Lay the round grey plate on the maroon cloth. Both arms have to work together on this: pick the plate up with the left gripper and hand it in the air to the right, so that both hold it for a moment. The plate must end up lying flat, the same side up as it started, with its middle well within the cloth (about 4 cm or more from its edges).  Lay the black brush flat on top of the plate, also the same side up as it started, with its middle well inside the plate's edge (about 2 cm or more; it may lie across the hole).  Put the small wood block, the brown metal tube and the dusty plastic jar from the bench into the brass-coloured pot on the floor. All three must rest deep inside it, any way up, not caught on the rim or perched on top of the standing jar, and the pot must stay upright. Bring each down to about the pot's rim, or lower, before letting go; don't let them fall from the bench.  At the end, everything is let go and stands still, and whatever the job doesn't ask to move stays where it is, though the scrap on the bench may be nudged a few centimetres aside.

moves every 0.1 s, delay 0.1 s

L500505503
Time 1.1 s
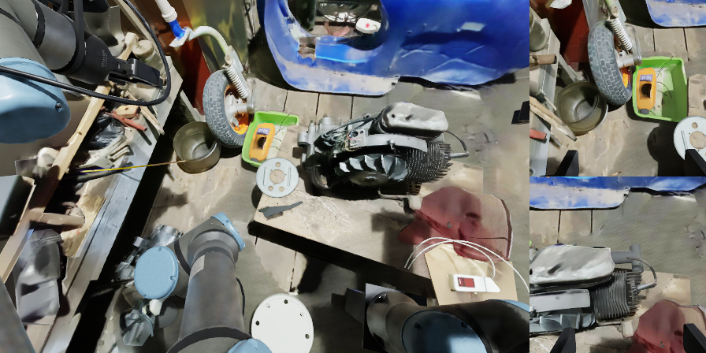C567 R604588306512588547598498480087 L425587346509588546598501478087

L502518513497501499500
L506539526494502498500
L513562538490503497500
L524583543488503498500
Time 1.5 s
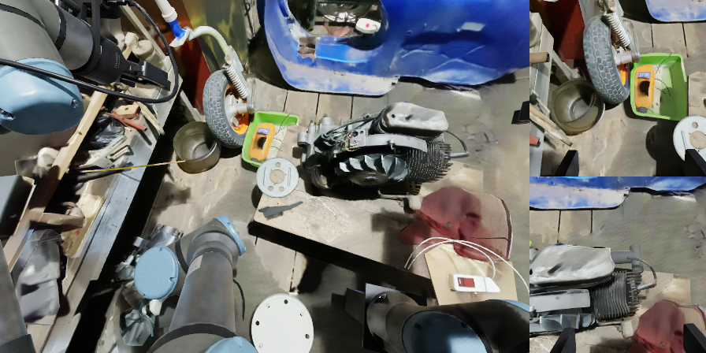C567 R604588306512588547598498480087 L426596352511590542597499477087

L537601541486503499500
L551616532485504500500
L561627518484504502500
L568630501484505504500
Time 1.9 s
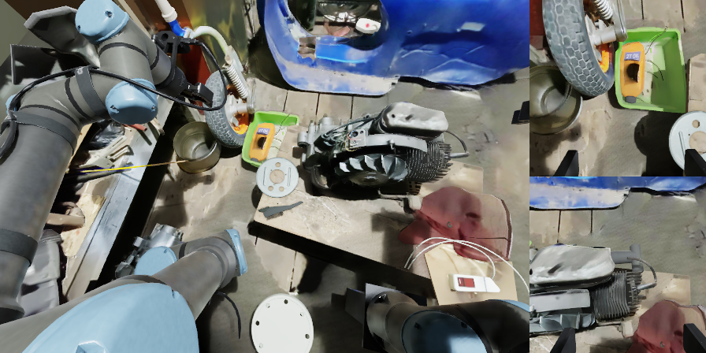C567 R604588306512588547598498480087 L440634366513596525596493473087

L569627483486504506500
L564618467488505507500
L554604457490504508500
L542585456492504507500
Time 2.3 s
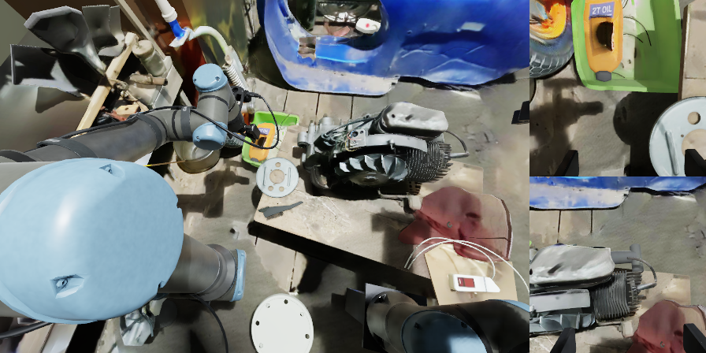C567 R604588306512588547598498480087 L464679359507600507595496469087

L529562462494503506500
L517538474496502504500
L507516488
L502504497
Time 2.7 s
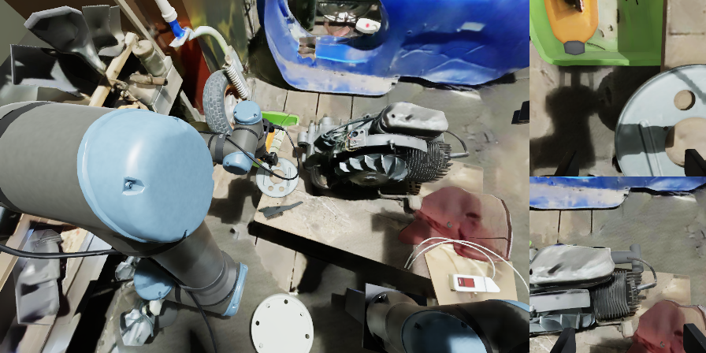C567 R604588306512588547598498480087 L474700347500600500594500466087

hold
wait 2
L502510497501500501500
L504527491502500504500
L505533487502500505500
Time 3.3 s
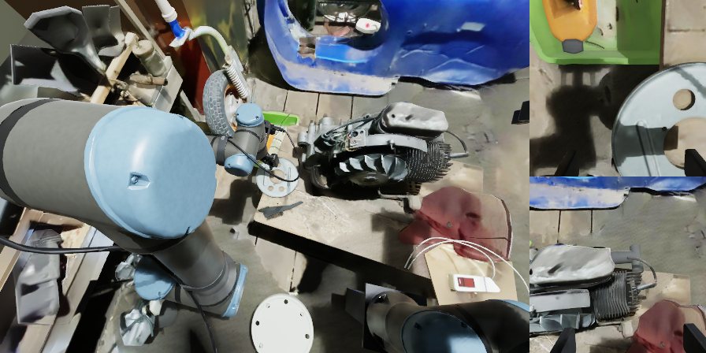C567 R604588306512588547598498480087 L475703346499600500594501466087

L503521491501500503500
L501506497
hold
hold
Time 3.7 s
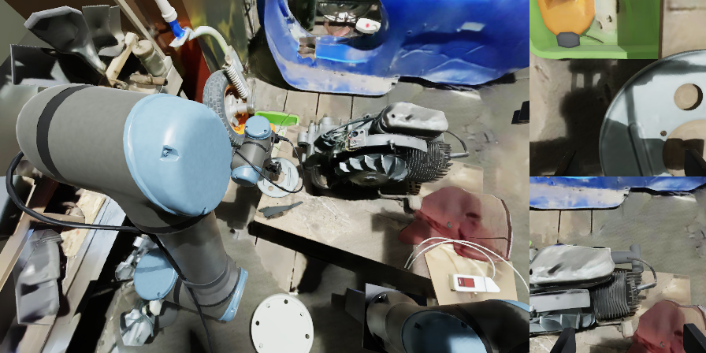C567 R604588306512588547598498480087 L476710343495600502594505466087

hold
L499501500500500500479
L499502500500500501479
L499503500500500501482
L500503500
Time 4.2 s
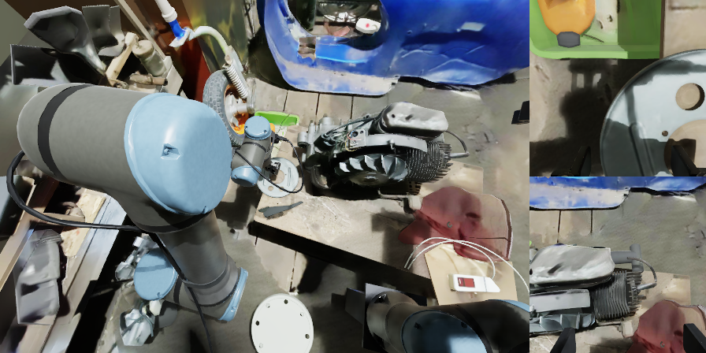C567 R604588306512588547598498480087 L475710343495600502594505466068

L500502500
L500502500
L500502500
L500503500
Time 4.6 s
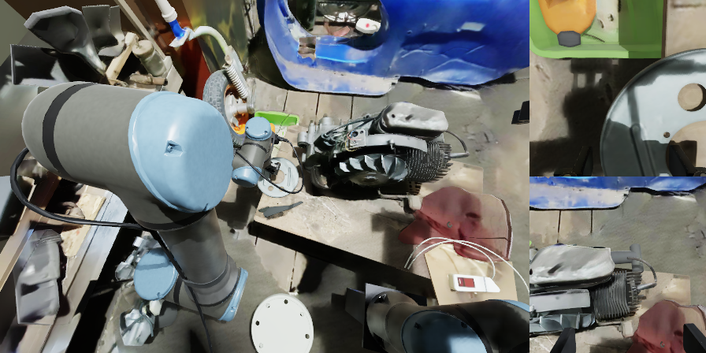C567 R604588306512588547598498480087 L475711343495600502594506466067

L500502500
hold
hold
L500501500
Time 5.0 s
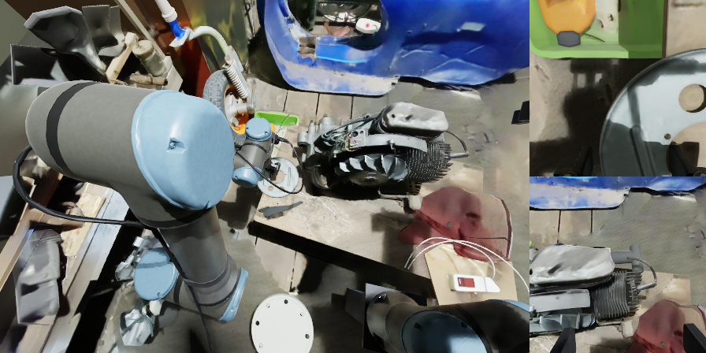C567 R604588306512588547598498480087 L475712343495600502594506466067

hold
hold
L500501500
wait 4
L500501500
hold
hold
L500501500
hold
hold
hold
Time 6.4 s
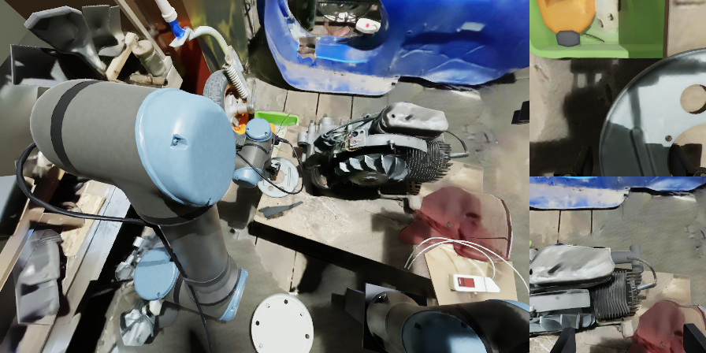C567 R604588306512588547598498480087 L475712343495600502594506466067

L500501500
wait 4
L500499500
L500498500
L500497499
L500497500
hold
hold
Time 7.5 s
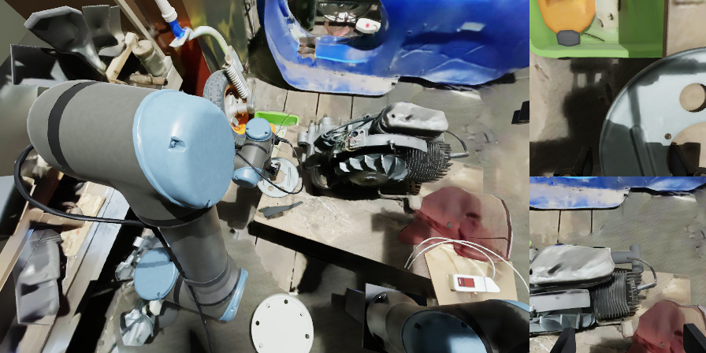C567 R604588306512588547598498480087 L475712343495600502594506466067

hold
L501499501
L502499501
L501500501501500498500
L500500501501500496500
L498501502500500494500
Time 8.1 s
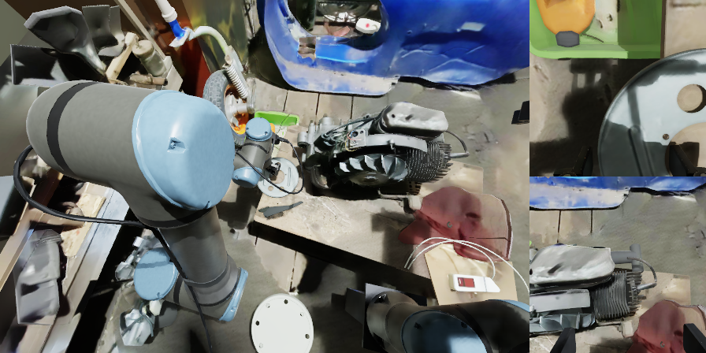C567 R604588306512588547598498480087 L476712343496600502594505466067

L497501502500500494500
L496502502500500493500
L496502502501500492500
L497502502500500492500
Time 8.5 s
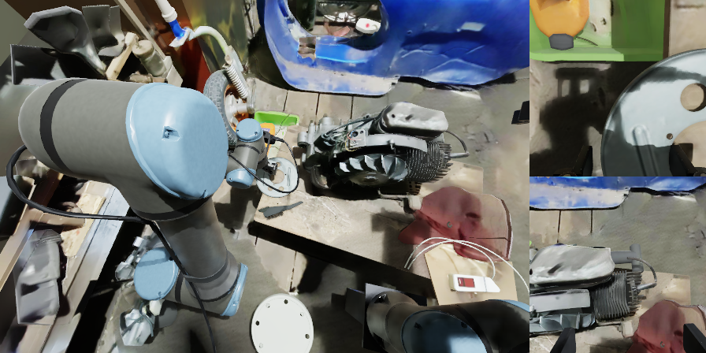C567 R604588306512588547598498480087 L475712343504600502594497466067

L497501502500501493500
L497502502500501494500
L497502502501500495500
L498502501500500495500
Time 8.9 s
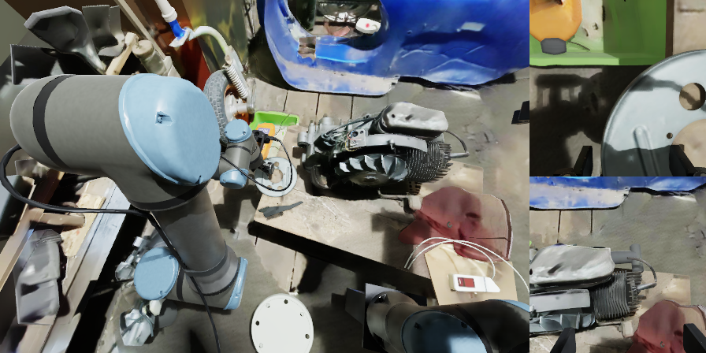C567 R604588306512588547598498480087 L474712344513599502593489465067

L498502500500500495500
L498502501500501495500
L497502501500500496500
L497501501500500496500
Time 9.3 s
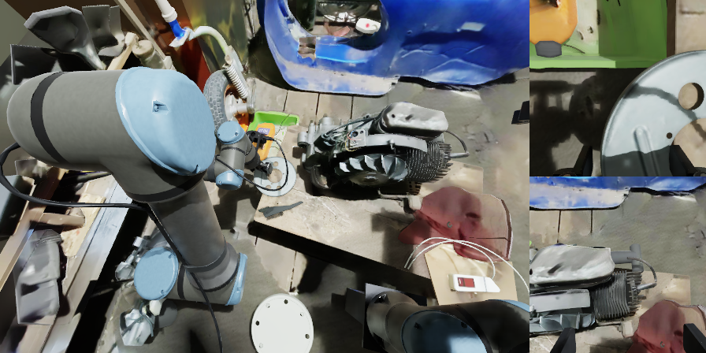C567 R604588306512588547598498480087 L473713344519598503592483464067

L498502500500500496500
L500501500
L501501500
L502500499
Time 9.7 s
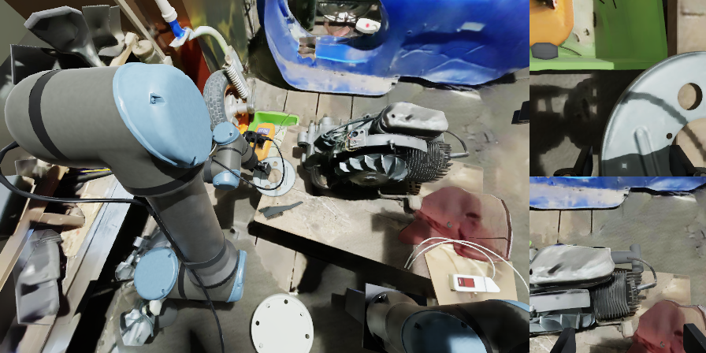C567 R604588306512588547598498480087 L472713345523597503591480464067

L503500499
L503500499
hold
hold
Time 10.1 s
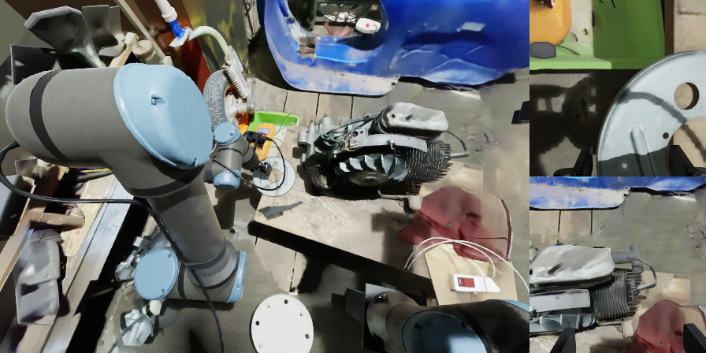C567 R604588306512588547598498480087 L473713344523597503591480464067

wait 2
L500502500
L499504501
L499504500
L499503500
hold
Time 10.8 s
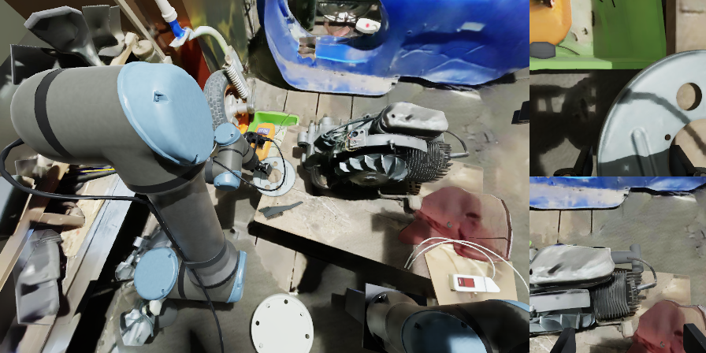C567 R604588306512588547598498480087 L473714344523597503591480464067

hold
hold
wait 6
L500500500500500500479
L500500500500500500479
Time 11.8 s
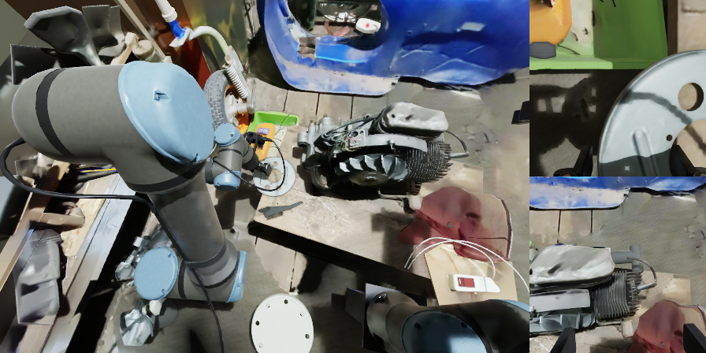C567 R604588306512588547598498480087 L473714344523597503591480464066

L500500500500500500481
L500500500500500500486
L500500500500500500486
L500500500500500500485
L500493500
L500485500
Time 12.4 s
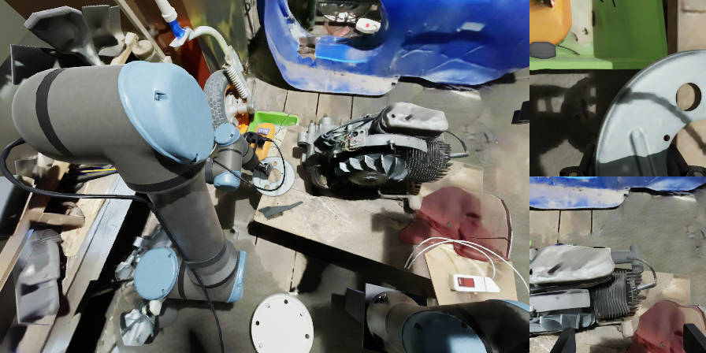C567 R604588306512588547598498480087 L473714344523597503591479464060

L500475501
L500471501
L500480502
L500491502
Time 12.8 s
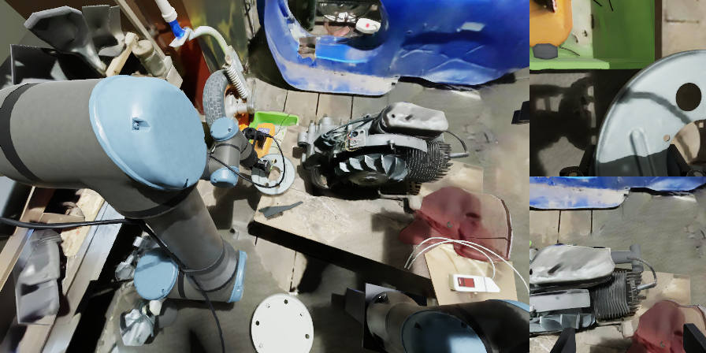C567 R604588306512588547598498480087 L473706344523597502591479464060

hold
hold
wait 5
L503494490
L507488481
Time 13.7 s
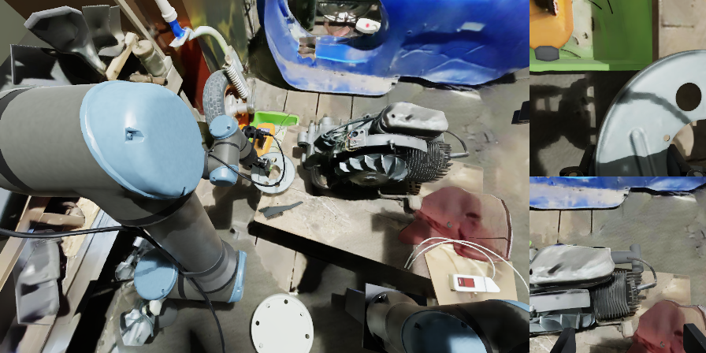C567 R604588306512588547598498480087 L473705344523597503591479464060

L513478465
L516473457
L519468449
L519467448
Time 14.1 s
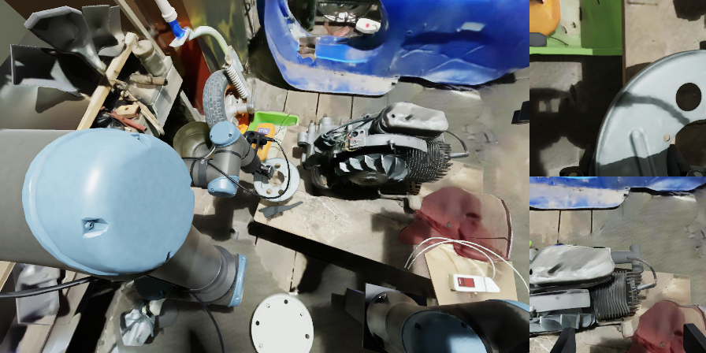C567 R604588306512588547598498480087 L477697332523597503591479464060

L520467448
L520467448
L524467450
L527466452
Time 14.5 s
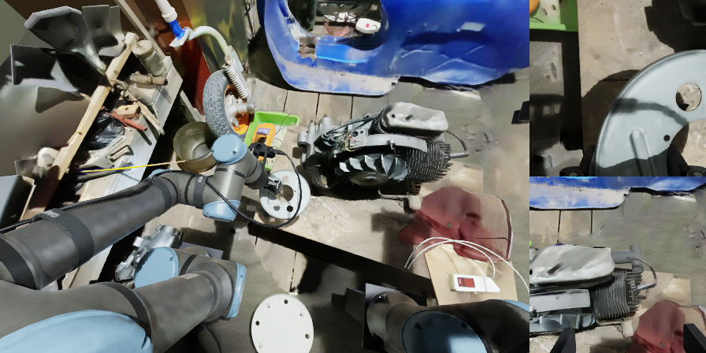C567 R604588306512588547598498480087 L485685313523597503591479464060

L533466458
L538465462
L544465469
L547466472
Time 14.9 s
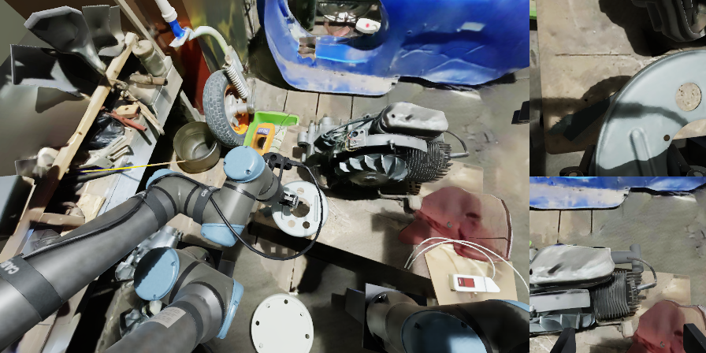C567 R604588306512588547598498480087 L497672298523597503591480464060

L548467477
L546470478
L537476483
L529482487
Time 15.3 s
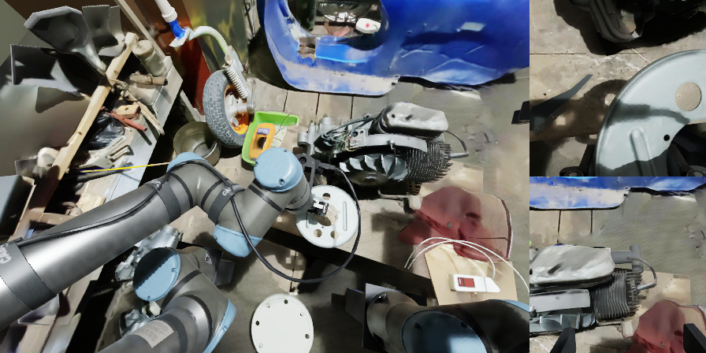C567 R604588306512588547598498480087 L514660290523597503591479464060

L515491493
L506497497
hold
hold
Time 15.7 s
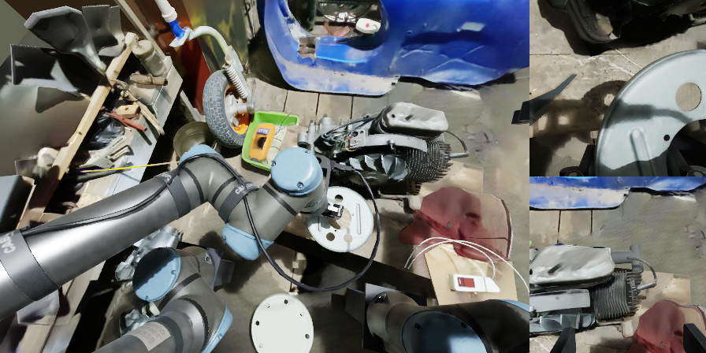C567 R604588306512588547598498480087 L520656287523597503591479464060

R495503500500500501500
R482513498498500504500
R462528496496500509500
R445541490493500513500
R433551483491501515500
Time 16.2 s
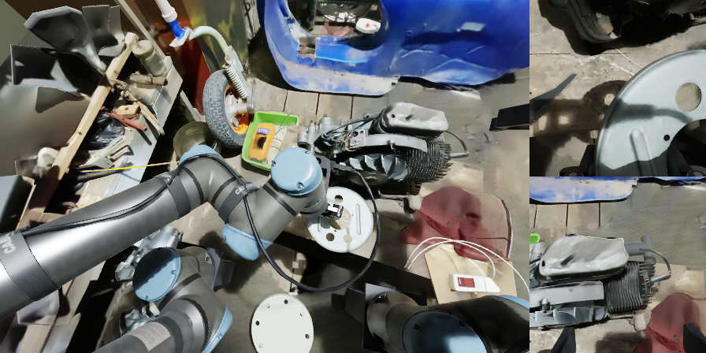C567 R596595305505590544598504480087 L520657287523597503591480464060

R427557474488502515500
R426561466486502514500
R432561459484503512500
R440559455484503510500
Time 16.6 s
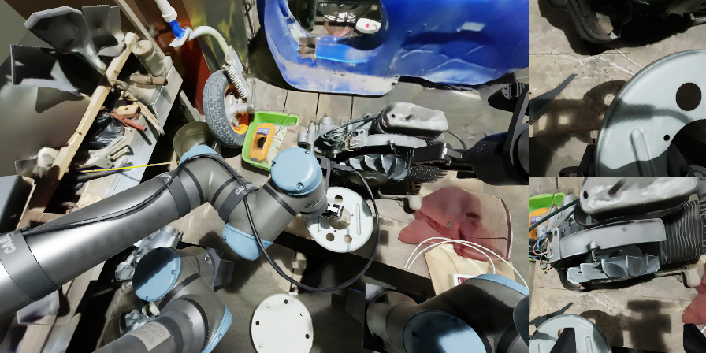C567 R570615295489595530595518476087 L520657287523597503591480464060

R451554454484504508500
R462546458486503505500
R474535466488503503500
R484522478492501501500
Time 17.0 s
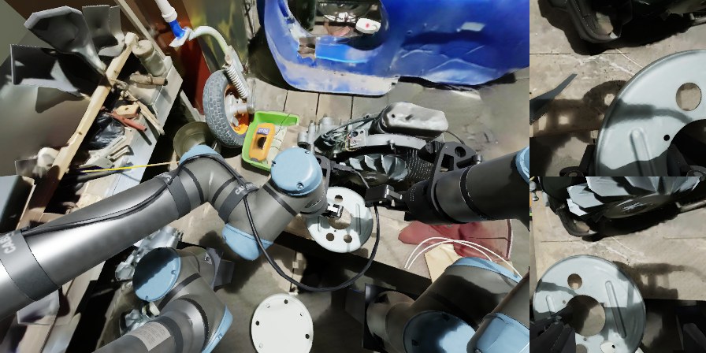C567 R552634280481597512592522468087 L520657287523597503591480464060

R494509490496501501500
R498502497
hold
hold
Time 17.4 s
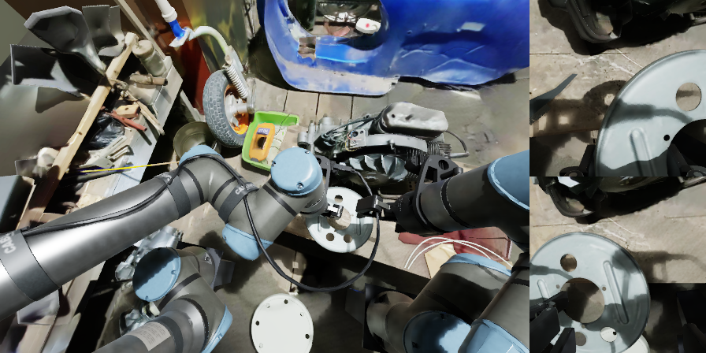C567 R550638276480598507592521466087 L520657287523597503591480464060

hold
hold
R500501500500500500485
R500500500500500500485
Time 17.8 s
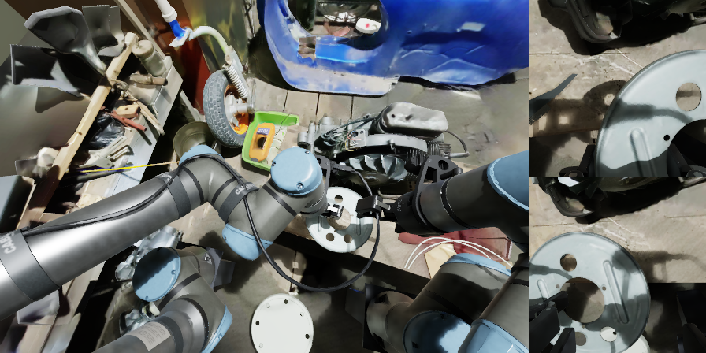C567 R550638276480598507592521466087 L520657287523597503591480464060

R500500500500500500486
hold
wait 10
R497512502
R490538506
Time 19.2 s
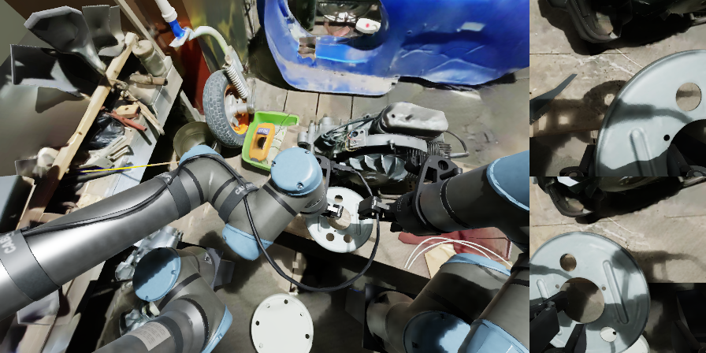C567 R549638276480598507592521466073 L520657287523597503591480464060

R487563506
R491558503
R497531500
R500509500
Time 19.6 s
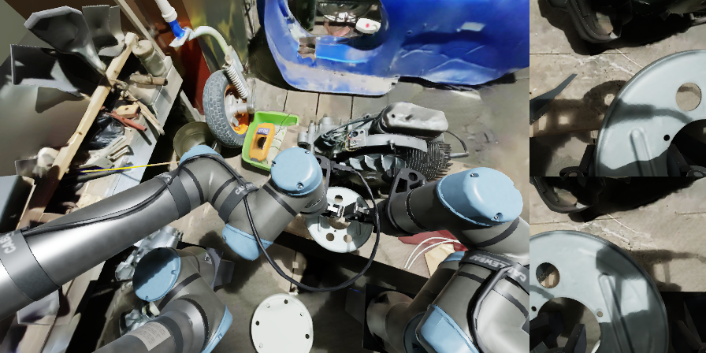C567 R546656277480598507592521466073 L520657287523597503591480464060

R501502500
R501502500
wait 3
R500501500501499499474
R500502500501499499474
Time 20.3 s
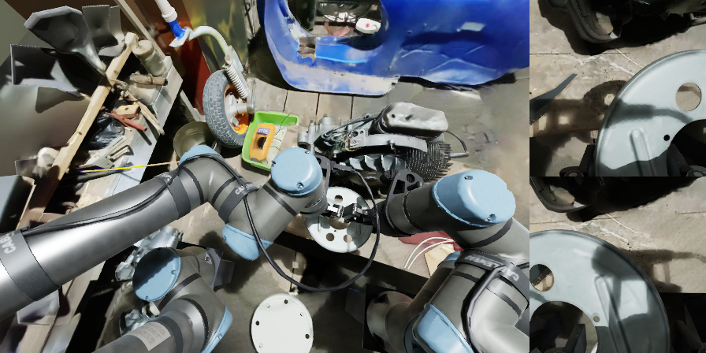C567 R546657277480598507592521466072 L520657287523597503591480464060

R500501500500499499475
R499500500500500500486
R500499500500500500486 L502499499
R500499500500500500486 L502499500
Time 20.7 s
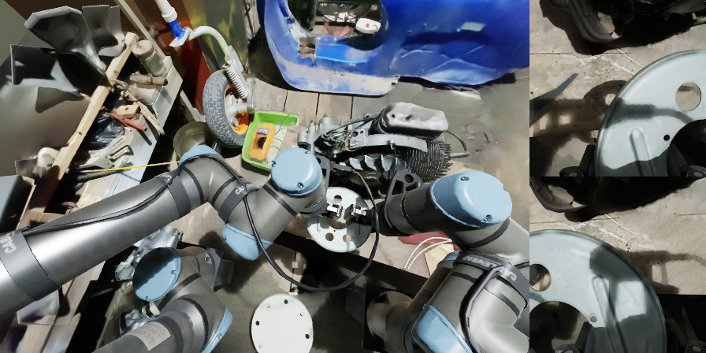C567 R546658277481598507592520467061 L519657287522597503591480464060

L502499500
hold
hold
hold
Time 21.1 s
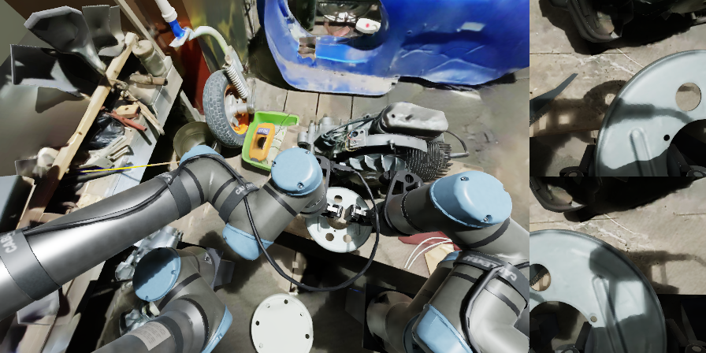C567 R546658277481598507592520467061 L519657287523597503591480464060

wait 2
L501498500500500499514
L501498500500500499512
L500497500500500499512
L499496500
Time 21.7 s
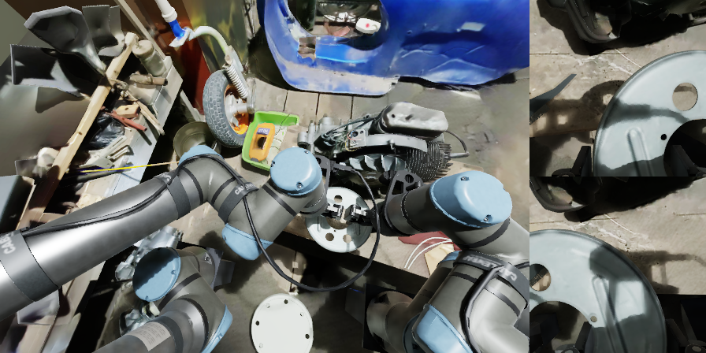C567 R546658277481598507592520467060 L520656287523597503591479464071

L497489500
L496482500
L494476500
L494474500
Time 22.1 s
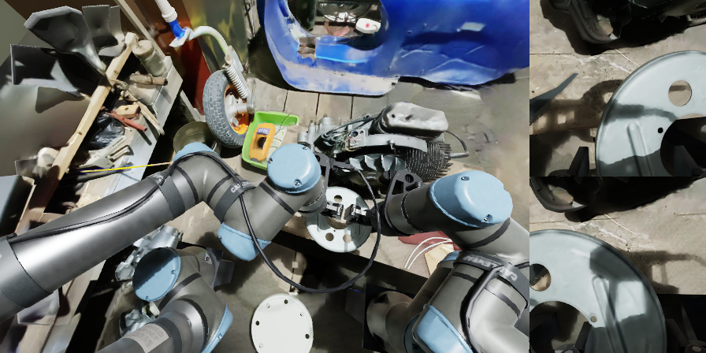C567 R546657277481598507592520467060 L519652287523597503591479464072

L496483500
L498492500
hold
hold
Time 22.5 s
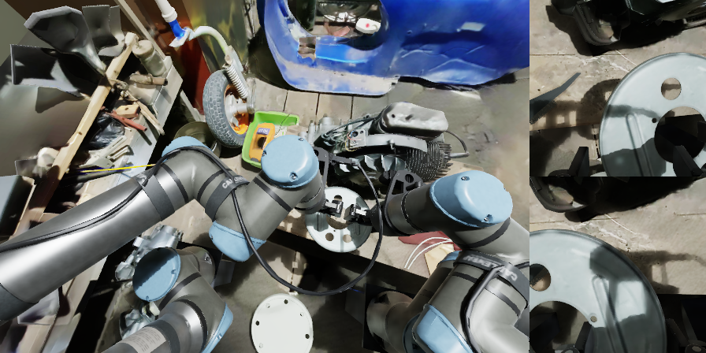C567 R546657277481598507592520467060 L517647287523597503591479464072

R505496499 L496496503501498501489
R511492498500501500490 L492492507502496501489
R523484496500502500490 L484483514505492502491
R531479494500503501490 L478478519506490503500
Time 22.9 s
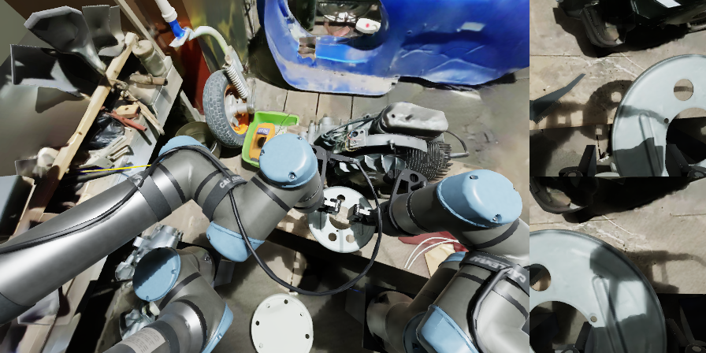C567 R549656277481598507592520466060 L515645288522597505592481467061

R542470492501504501490 L470470525509487505500
R548466490501505500490 L466466528510485505500
R552464490500505500490 L463463530511483505500
R552465489500505500490 L463463530511483505500
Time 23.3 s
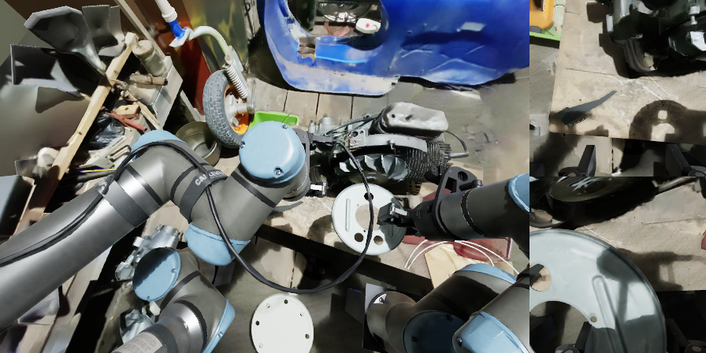C567 R564645274481598509590521462060 L505634297515597519598489481062

R552464489500504500490 L463463530511483505500
R551464489500504500490 L463463530511483505500
R551464490500504500490 L463463530510483505500
R551465490500505500490 L463463530510483505500
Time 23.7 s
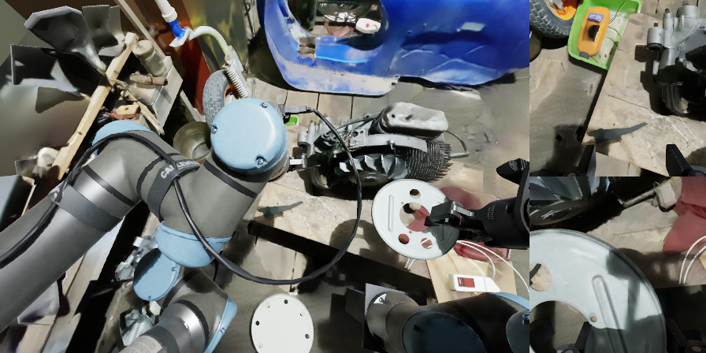C567 R583631270482598510588521457060 L491621308503594534600497502062

R551465489500505500490 L463463529511483505500
R552465489500505501490 L463463529511483505500
R552465489500504501490 L463463529511483505500
R552465490500504500490 L462462530511483505500
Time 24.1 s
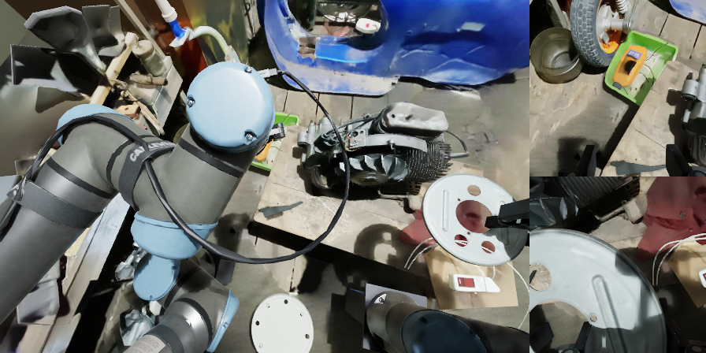C567 R602618266482598511585521451060 L478608319488588546597501523062

R551465490499504500490 L462463530511483505500
R551465489499505500490 L462463529510483505500
R552465489500505500490 L463464529510483505500
R552465489500505500490 L463463529511483505500
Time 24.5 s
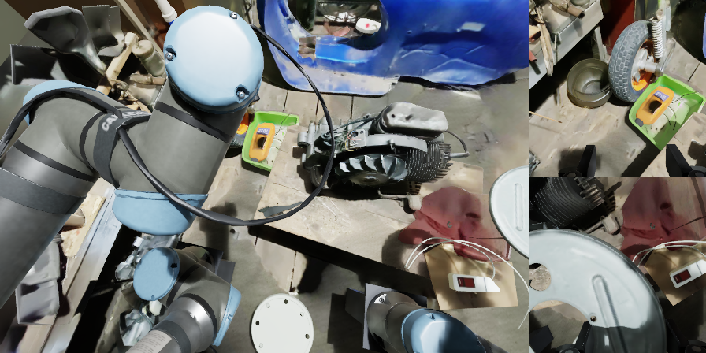C567 R621605263482598512582521446060 L464594330472580553590503544062

R548468490500504500490 L466466527510485505500
R544471490499504500490 L468468525509486504500
R534477492 L475475519507489503500
R528481494500502500490 L479480516506490503500
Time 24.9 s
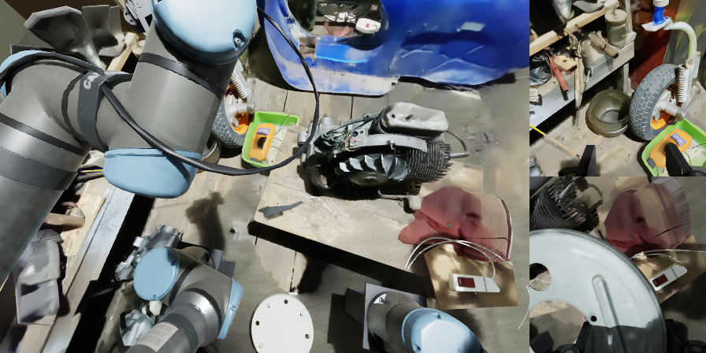C567 R638593259483598513579521442060 L452582340457571555580501560062

R514491496 L490489508503495502500
R506496498 L495495504
hold
hold
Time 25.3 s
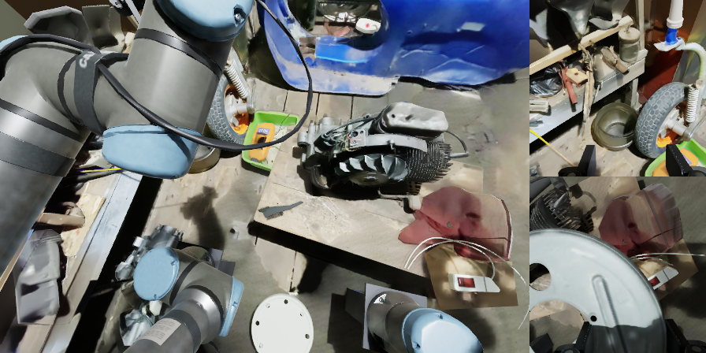C567 R643589258483598513578521441060 L448578343452568555576501565062

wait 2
R502503502
R507511507
R516523516
R523537524499500500490
R528549530
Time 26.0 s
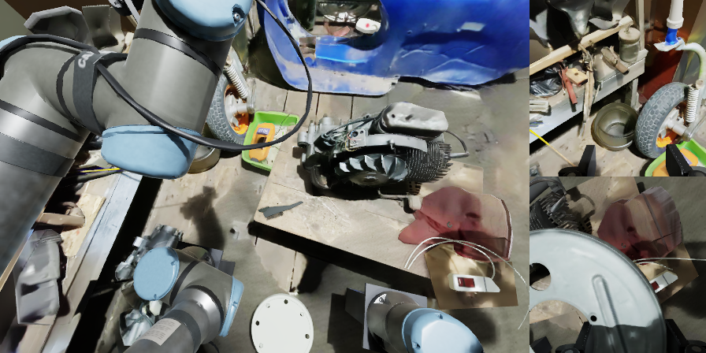C567 R647594261484598513578521441060 L448578343452568555576501565062

R531560533498500499490
R532570536
R530579536498500498490
R526587534
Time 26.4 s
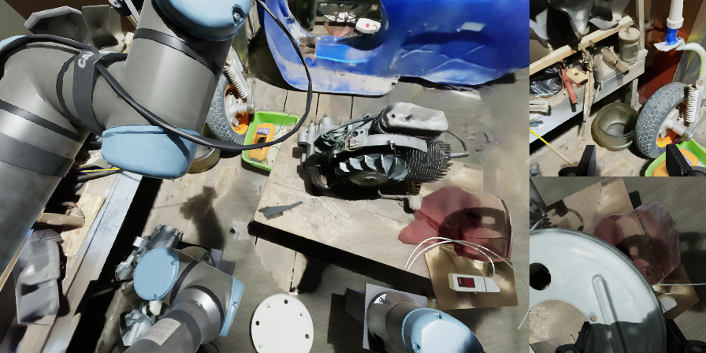C567 R658616274485598512578519441060 L448578343452568555576501565062

R521593531498500498490
R515596526
R509597520498500498490
R502595513
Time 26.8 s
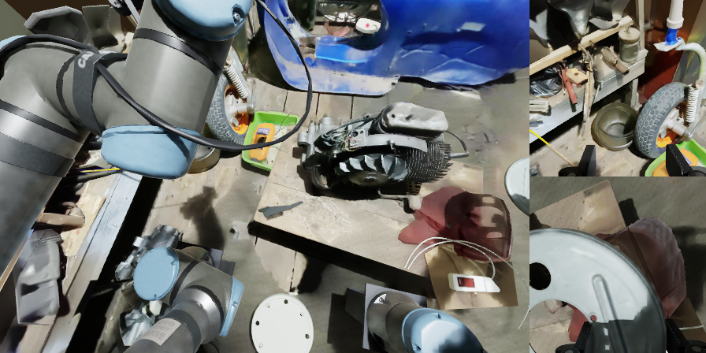C567 R665650285487599510579517441060 L448578343452568555576501565062

R496592508498500498490
R491585502
R488578497498500499490
R486569493
